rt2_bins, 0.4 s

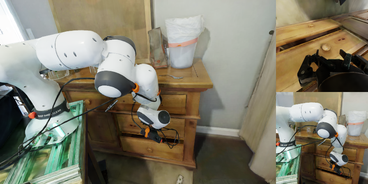R 473 132 -354, -2 68 -74, -72 50 48, 87. Camera 224 -584 354, 24 85 -47, 94 -32 -11

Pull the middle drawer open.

0 130 142 115 129 128 128 0
